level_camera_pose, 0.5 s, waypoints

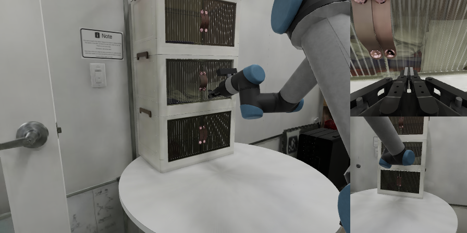R 174 129 1036, -41 38 83, 89 0 45, 1. Camera 471, 0 21 98, 100 1 0
R543532509459538583589500545001

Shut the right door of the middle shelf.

R545539501457536583589500547012
